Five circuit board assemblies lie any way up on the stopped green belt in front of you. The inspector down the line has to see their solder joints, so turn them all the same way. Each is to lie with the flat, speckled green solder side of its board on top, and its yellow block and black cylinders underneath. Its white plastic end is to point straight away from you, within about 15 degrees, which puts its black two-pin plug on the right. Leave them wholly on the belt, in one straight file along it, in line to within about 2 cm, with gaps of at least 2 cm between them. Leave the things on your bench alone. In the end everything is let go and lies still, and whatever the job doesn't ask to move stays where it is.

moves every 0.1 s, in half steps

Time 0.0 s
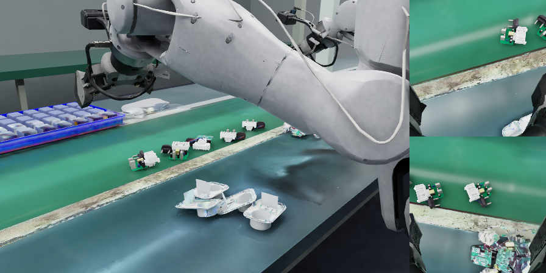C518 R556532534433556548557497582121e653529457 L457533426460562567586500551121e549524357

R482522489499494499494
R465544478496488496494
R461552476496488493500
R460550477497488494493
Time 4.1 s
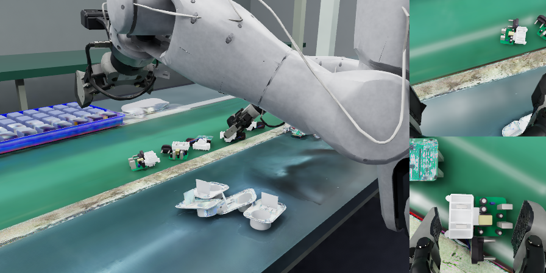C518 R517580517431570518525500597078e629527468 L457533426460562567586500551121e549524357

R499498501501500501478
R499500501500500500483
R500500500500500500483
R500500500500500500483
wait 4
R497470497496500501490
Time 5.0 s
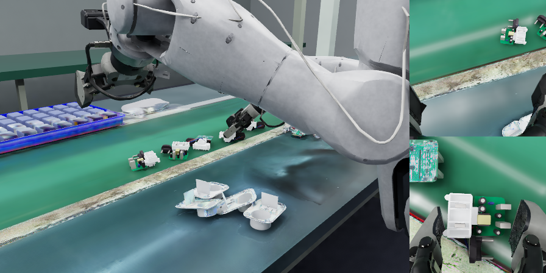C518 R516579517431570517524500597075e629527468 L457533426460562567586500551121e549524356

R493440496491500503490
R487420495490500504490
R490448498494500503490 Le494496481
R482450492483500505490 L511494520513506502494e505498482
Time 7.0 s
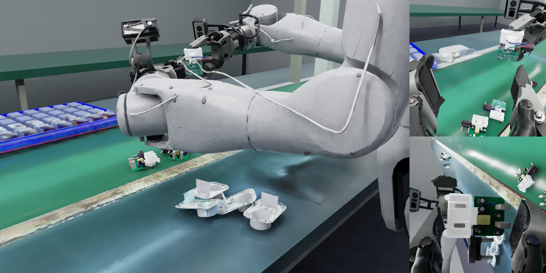C518 R491523497418531452512591539075e601513476 L477520464497475597599487500076e543524358

R482470492480500502490 L514498530517510503500
R483472491481500504490 L512498527514510503493
R481464485476500503490 L512490527520510504493e452486510
R479460484477500505490e495490513 L513492532518510502495e443482509
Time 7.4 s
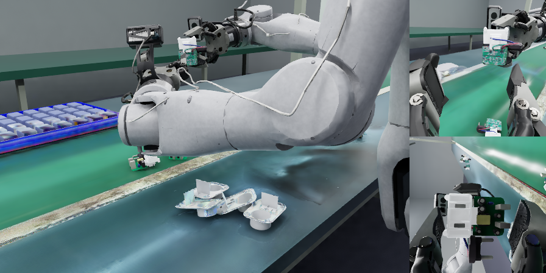C518 R487516495417521448510597524075e599511478 L480518469505462592599490491069e535522361

R489474491487500504490e506496519 L509500519508506503500
R494490497492500500490 L508500514506506503494
R492486497487500501490 L507496513510504502494
R489480494487500504490 L505496514510504502500e462484506
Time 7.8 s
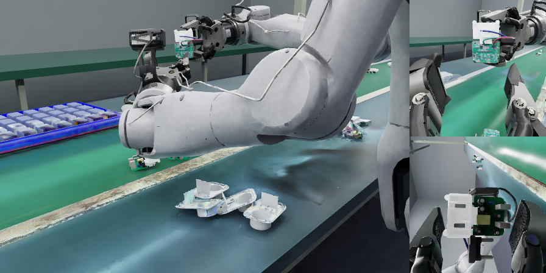C518 R485512494417516446508598516075e599510479 L482517472508455589599492486063e530520364

R492482494489500502490e500494511 L505498514507504502500e460482501
R492486494491500503490e505496514 L507500510506504503500
R494494497494498500490 L504498510507502502500
R494492497494498500490 L503498509507502502500
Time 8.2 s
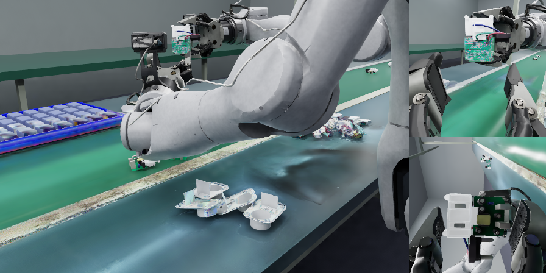C518 R484510492417511445507599509075e599510480 L483517474511451587598493483063e524518366

R494486497493500501490 L504498510506504503500e473486509
R494488497493500501490 L501498507e472486502
R497494500
Re505500509
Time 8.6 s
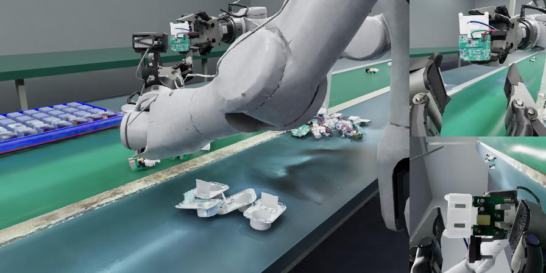C518 R483508492417509445506600506075e598509480 L484517476513450585598494481063e521516367

Re507500510
L496500498
hold
hold
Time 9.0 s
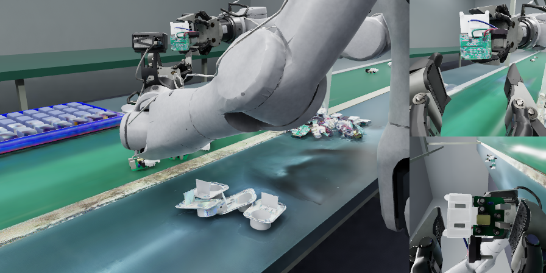C518 R483508492417509445507600506075e599509481 L484517476513450585598495482063e521516367

hold
hold
hold
hold
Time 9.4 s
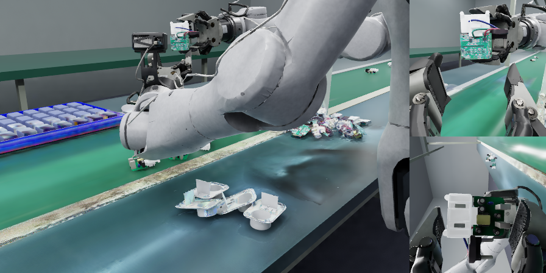C518 R483508492417509445507600506075e599509482 L484517476513450585598495482063e521516367

hold
L503494521497498497500
L507490540494498497500
L513486543
L506490524
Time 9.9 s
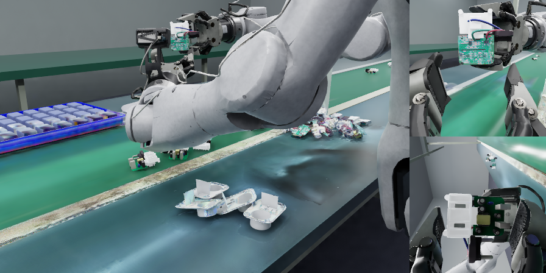C518 R483508492417509445507600506075e599509482 L485515482512452587598493483063e522516369

L503492521497500500500e487494501
L503496524e487492498
L508494523496500501500
L505494517
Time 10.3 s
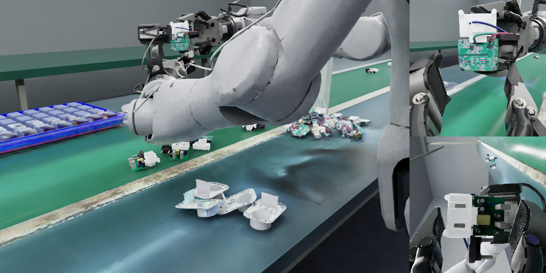C518 R483508492417509445507600506075e599509482 L485514486511454588598493484063e520515370

L505494514
L505498514499500499500
L504496516e490494501
L505494514e489494500
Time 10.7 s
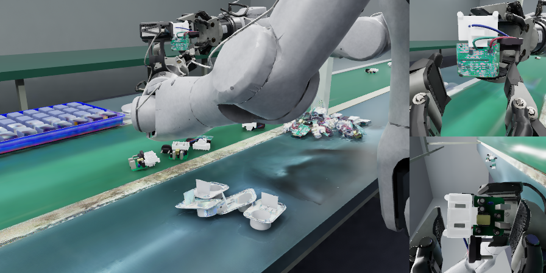C518 R483508492417509445507600506075e599509482 L485513489510454588598492485063e520515371

L505498512497502500500
L503500506497500500466
L501498501500500500466
L501500499500500500477
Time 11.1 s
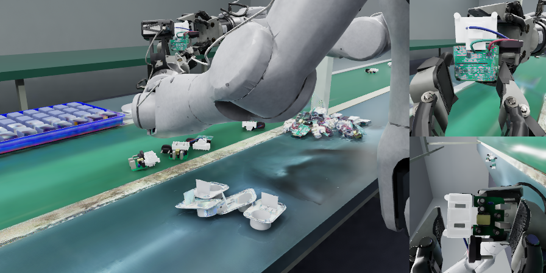C518 R483508492417509445507600506075e599509482 L486513490511455589598492484044e519514371

L501502499500500500485
L501502499500500500485
L501502499500500500485
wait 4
R500500500500500500517
R500500500500500500517
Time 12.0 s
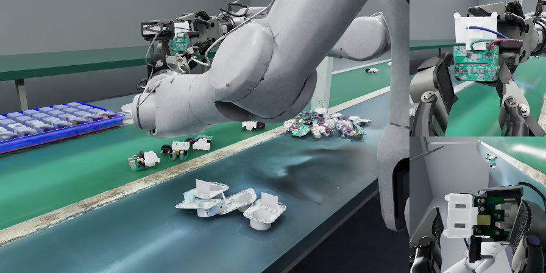C518 R483508492417509445507600506082e599509482 L486513490511455589598492484044e519515371

R500500500501500501514
hold
hold
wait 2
R525502515501500499500
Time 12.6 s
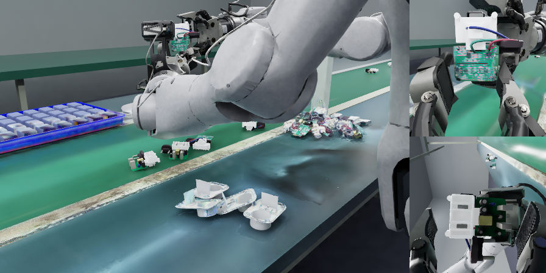C518 R484508492417509445506600506091e600509482 L486514490510455589598492484044e519515371

R550502533503500497500
R562504543504500499500
R551526534519498494500 L483518488486492497490
R537550523530496488500e543504537 L468536478472486491490
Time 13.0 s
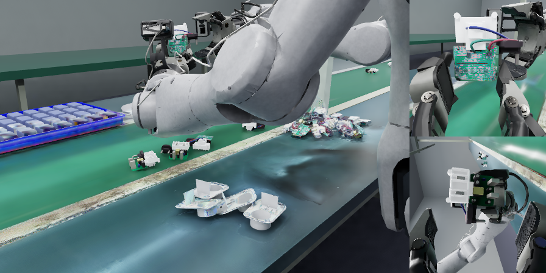C518 R493511499418516445509598515091e606512486 L484516489507462592599489488044e520515368

R524558511534494487500e535498538 L460546463468482489490
R518564508536494486500 L463546463466484490490e507500434
R513558505536494489500 L464546465466484490490e502496441
R510556505536494489500 L464544465468484492490
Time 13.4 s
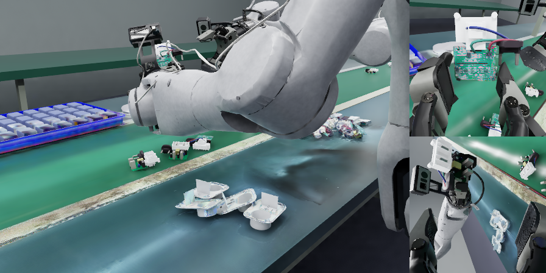C518 R497523500423537448517590540091e611511491 L475525483492485599598481505044e521515356

R508556503536494489496 L466544466469484490490
R508554503536494489500e519494523 L464544465466482490490
R510554502534494487500e520494522 L466546466466484490490
R511558503536494486500 L466544466469484490490
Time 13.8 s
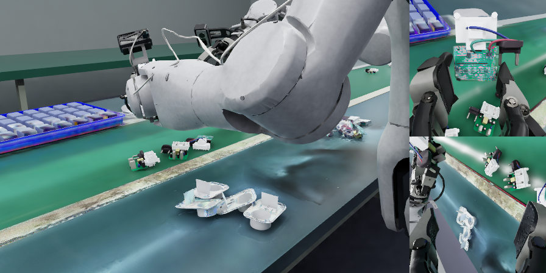C518 R499535501429556457522576561087e613510494 L468535476480510597595477522044e521514349

R510556502536494489500 L464544468468484492490
R508554500536494489500 L466542466466484490490
R510558502534494487500 L464542468466484490490
R510560499534494487500 L464542468469484490490
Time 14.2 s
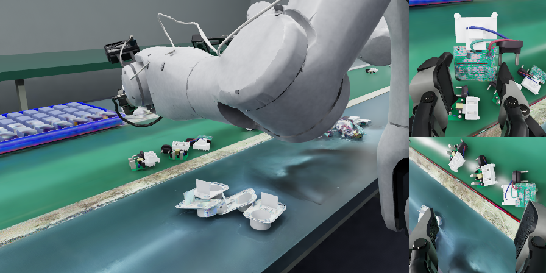C518 R500547503435571471525555579087e615510495 L460545469470535589589478539044e520512347

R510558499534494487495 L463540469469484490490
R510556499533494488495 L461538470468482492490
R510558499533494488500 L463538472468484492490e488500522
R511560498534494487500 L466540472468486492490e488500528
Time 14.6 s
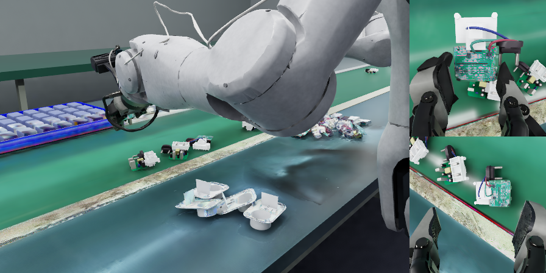C518 R502558504442581489526532591083e615511495 L453554463463558573583484554044e517511349

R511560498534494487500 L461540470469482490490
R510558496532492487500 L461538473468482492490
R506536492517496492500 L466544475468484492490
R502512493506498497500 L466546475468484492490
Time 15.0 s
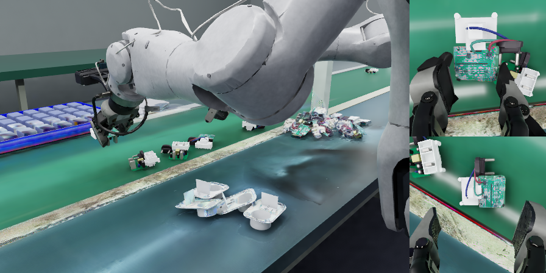C518 R504567504448586501525513596083e615511494 L445564456459575552574493567044e513510356

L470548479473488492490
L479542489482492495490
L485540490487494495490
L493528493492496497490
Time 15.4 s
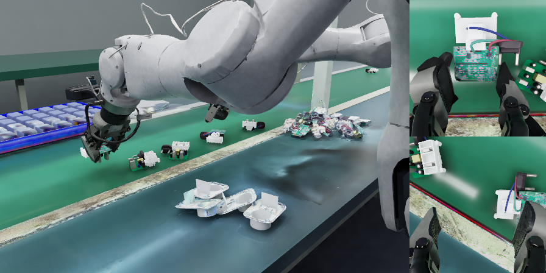C518 R504567504448586502524513596083e615511494 L441572453460582540569499572044e511509363

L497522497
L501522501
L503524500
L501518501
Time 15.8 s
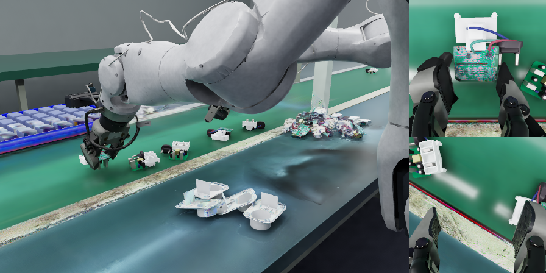C518 R504567504448586501524513596083e615511494 L440576452460583539569500573044e511509365

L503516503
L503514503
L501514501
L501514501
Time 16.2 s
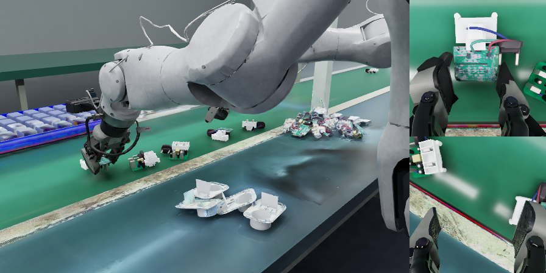C518 R504567504448586501524513596083e615511494 L440579452460583539569500573044e512510365

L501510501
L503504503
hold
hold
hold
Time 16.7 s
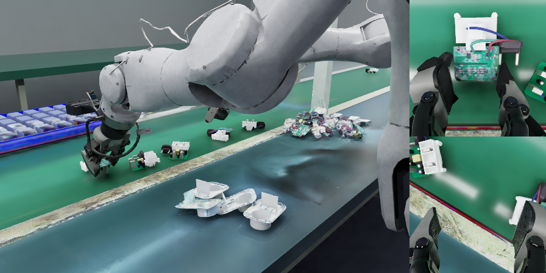C518 R504567504448586501524513596083e615511494 L440580452460583539569500573044e512510366

R518502525500508500500 L501500501500500500517
R536502548500516500500 L501500501500500500517
R550502565499520499500 L500500500499500499514
R538502547499514499500
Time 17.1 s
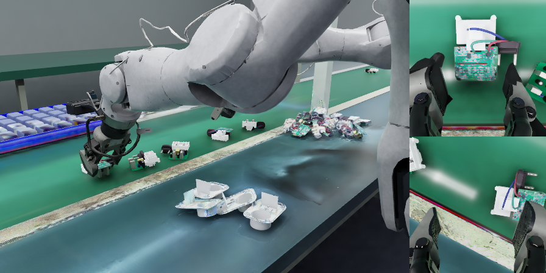C518 R510567511448586506533513594083e620512496 L440579453460583538569500573060e512510366

R538502547500514500500 L507486493
R539502548500514500500 L515476486
R542502554501516499500 L512474483
R534500542500514500500 L509482483
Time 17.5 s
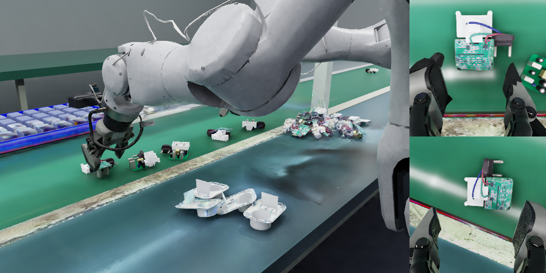C518 R517567520449585511541513590083e625512497 L443575451460583538569500572060e512510362

R524500529500508500500 L508488488
R514502517 L508486488
R504500507 L508484488
L508484488
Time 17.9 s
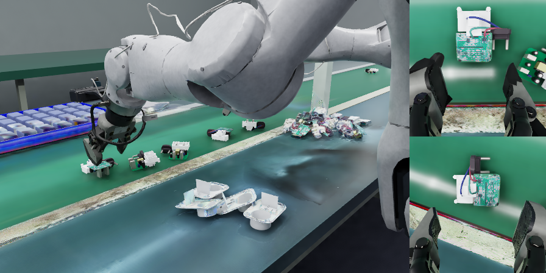C518 R519567523450586512543513589083e627512498 L444571450460583539569500572060e512510359

L508488488
L506490489
L503492489
L503492489
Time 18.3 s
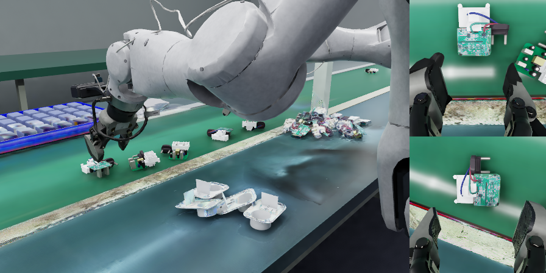C518 R519567523450585512543513589083e627512498 L445569449460583539569500572060e512509357

L505490490
L503494492
L500498494
L499502493
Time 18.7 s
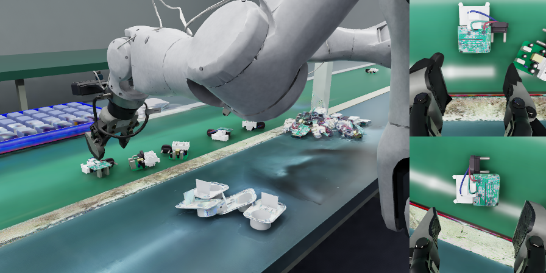C518 R519567523450586512543513589083e627512498 L446568448460583538569500572060e512509356

L500502494
L500502494
L499502496
L499502496
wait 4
R493522501
R487538501
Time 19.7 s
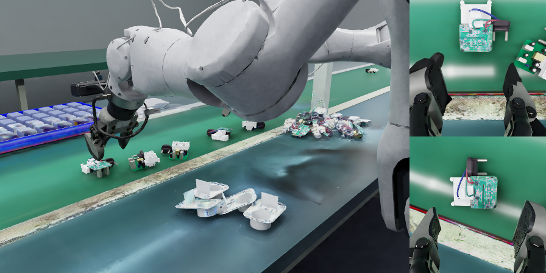C518 R518569524450585513544513589083e627513498 L446568447460583538569500573060e512509356

R485542495
R489524494
R490518495
R489518497
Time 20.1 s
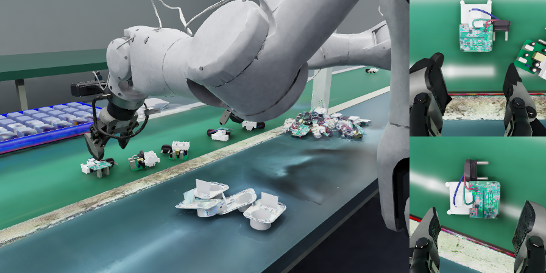C518 R516575524450586512544513589083e624513496 L446568447460583538569500573060e512509356

R490520495
R490518495
R492514497
R492514497
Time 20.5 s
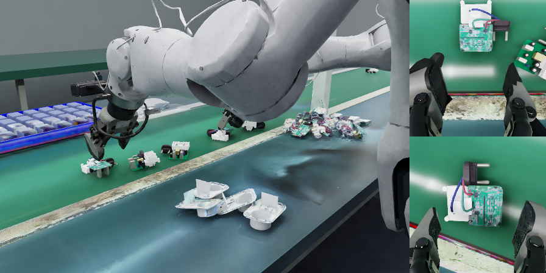C518 R515578524450586512544513589083e622513495 L446568447460583538569500573060e512509356

R492512497
R493514496
R493508496
R496502496499498499465
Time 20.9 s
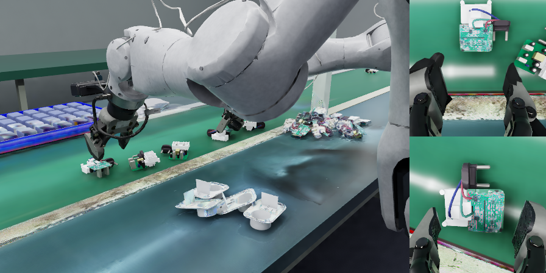C518 R514580524450586512544513589077e621513494 L446568447460583538569500573060e512509356

R496498496500498500465
R497500497500500500476
R499502499500500500487
R499502496500498500487
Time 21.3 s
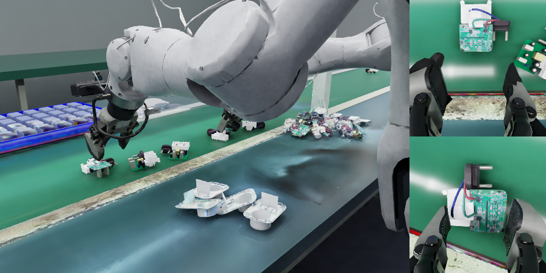C518 R514580524450586512544513589061e620513494 L446568447460583538569500573060e512509356

R499500496500498500487
hold
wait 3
R503472497500502500490 L514500509504508504508
R507442499500506500490 L528502518508518506508
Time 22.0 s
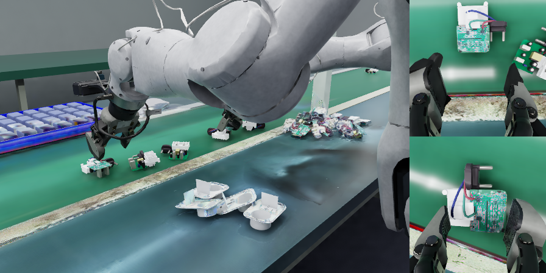C518 R514577522451586512544513589061e621513495 L447568449460582542572499570065e513509355

R507426507500506503490 L535504520508520506505
R525434512501516501490 L539504521508522506508
R543438514501528501490 L543504526510526507508
R537460507501522501490 L532504517507518504505
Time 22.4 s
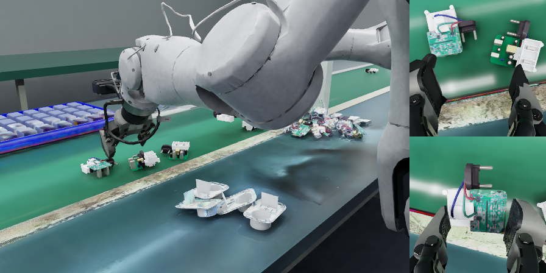C518 R519565523452586518555514582061e627513497 L455568453464577553582499558074e515510351

R537470507501524501490 L535504517507520504509
R544468509500532500490 L544502527510526507508
R534472510500534500490 L551506529511530509513
R517484512501534501490 L551506529511530509509
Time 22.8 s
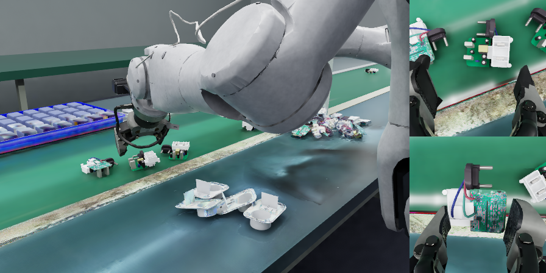C518 R526559525457586529572513568061e630514496 L463568458471571564591500541086e516510348

R491506511500536500490e466518466 L531504515507518504505
R473520509500534500490e444520451 L511504503
R456536503496536501490
R449544507497536503490
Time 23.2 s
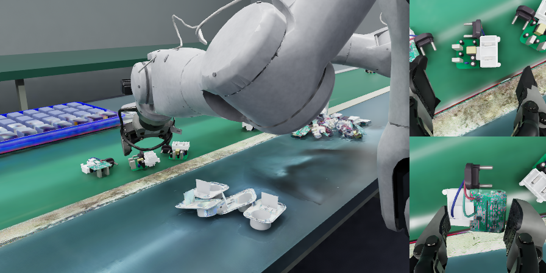C518 R521564528466586539587513547061e620517488 L466569460474569567593500536089e516510347

R463526504499520501490
R476526501499512499490e455506449
R483532511500512500490e457508442
R483544494496512501490
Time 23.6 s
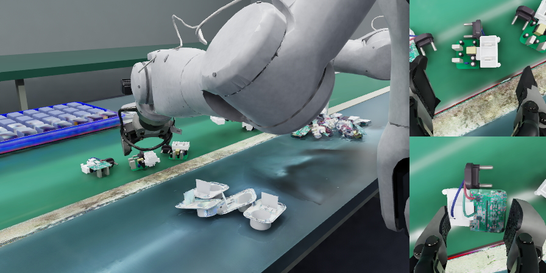C518 R516570529470585543591513539061e610518479 L466569460474569567593500536089e516510347

R490530495497510500490
R497522500
R498518504e487502471
R500518503e487504468
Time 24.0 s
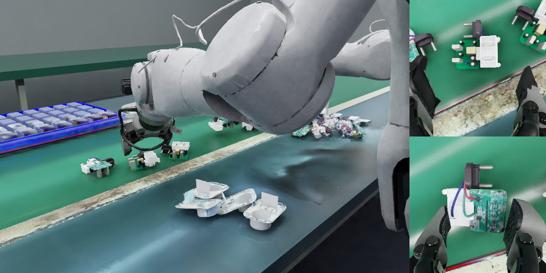C518 R515575529471585543592513536061e607518474 L466569460474569567593500536089e516510347

R500520494
R503518497
R503514503
R503516503
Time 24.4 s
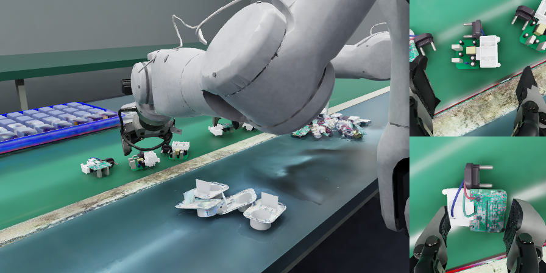C518 R515578529471586543592513536061e606518472 L466569460474569567593500536089e516510347

R503514503e492502480
R503508503e494502481
R502504496
hold
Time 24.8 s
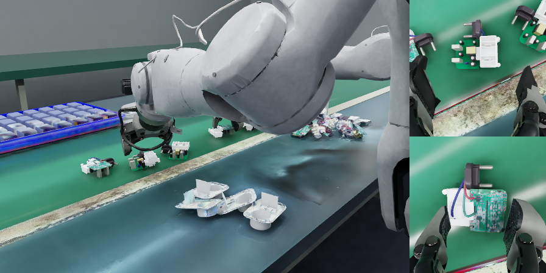C518 R515579528471586543592513536061e605518469 L466569460474569567593500536089e516510347

hold
R503500503
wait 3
R501500501500500500517 L494522517
R501500501500500500517 L487544534
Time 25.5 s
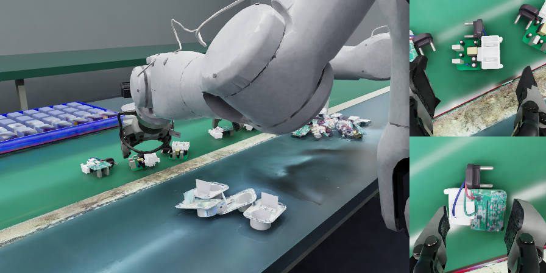C518 R515579529471586543592513536069e605518469 L465572461474569567593500536089e516511349

R501500501500500500514 L492530529
R507484490 L491524528
R512468483 L486528529
R509464483e509512478 L492530529
